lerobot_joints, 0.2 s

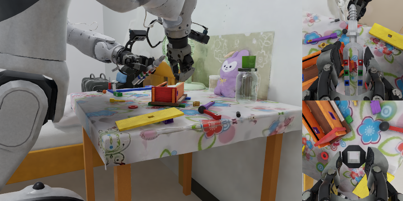R joints -56 -39 44 -114 -21 31 60, 395 -142 131, 33 37 -87, 27 -92 -29, 43. L joints 67 -46 -32 -103 62 -15 5, 341 -4 149, 38 -89 -25, -92 -38 -3, 39. Camera -22 -813 207, 41 89 -20, 91 -42 0
{"right_j1.pos": -55.9, "right_j2.pos": -39.0, "right_j3.pos": 44.4, "right_j4.pos": -114.4, "right_j5.pos": -20.8, "right_j6.pos": 31.2, "right_j7.pos": 59.6, "right_grip.pos": 36, "left_j1.pos": 67.5, "left_j2.pos": -46.2, "left_j3.pos": -32.0, "left_j4.pos": -102.6, "left_j5.pos": 61.5, "left_j6.pos": -15.2, "left_j7.pos": 5.0, "left_grip.pos": 32}

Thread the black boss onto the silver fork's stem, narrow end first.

{"right_j1.pos": -53.1, "right_j2.pos": -40.6, "right_j3.pos": 52.4, "right_j4.pos": -111.8, "right_j5.pos": -7.1, "right_j6.pos": 24.3, "right_j7.pos": 63.8, "right_grip.pos": 6, "left_j1.pos": 68.3, "left_j2.pos": -48.0, "left_j3.pos": -35.5, "left_j4.pos": -97.4, "left_j5.pos": 61.4, "left_j6.pos": -17.8, "left_j7.pos": 13.6, "left_grip.pos": 23}
